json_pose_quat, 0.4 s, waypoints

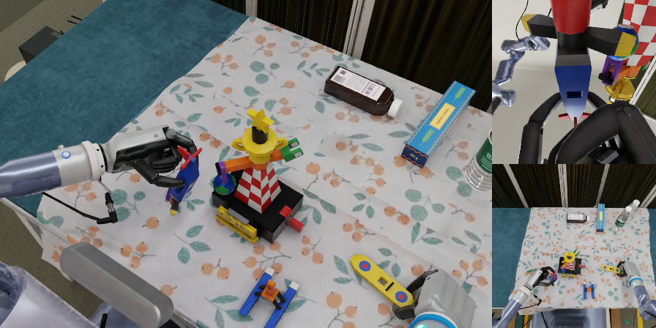R 398 -300 8, 7 68 -73, 98 -18 -8, 31, tips -36 69 129, -36 122 136, -33 84 80, -50 84 71, -68 90 65. L 326 72 154, 3 -98 20, 100 1 -9, 23, tips 46 68 129, 50 115 135, 39 83 79, 54 84 68, 70 91 59. Camera 9 -247 822, 48 32 -82, 55 -83 0
{"right": {"position": [0.398, -0.300, 0.008], "rotation": [0.259, -0.725, -0.584, -0.258], "gripper": 0.031, "thumb": [-0.036, 0.069, 0.129], "index": [-0.036, 0.122, 0.136], "middle": [-0.033, 0.084, 0.080], "ring": [-0.050, 0.084, 0.071], "little": [-0.068, 0.090, 0.065]}, "left": {"position": [0.326, 0.072, 0.154], "rotation": [0.530, 0.421, 0.472, -0.565], "gripper": 0.023, "thumb": [0.046, 0.068, 0.129], "index": [0.050, 0.115, 0.135], "middle": [0.039, 0.083, 0.079], "ring": [0.054, 0.084, 0.068], "little": [0.070, 0.091, 0.059]}}

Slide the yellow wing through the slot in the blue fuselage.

{"right": {"position": [0.399, -0.300, 0.020], "rotation": [0.260, -0.725, -0.583, -0.258], "gripper": 0.000}, "left": {"rotation": [0.531, 0.420, 0.472, -0.565], "gripper": 0.000, "index": [0.050, 0.114, 0.134], "middle": [0.039, 0.083, 0.080]}}
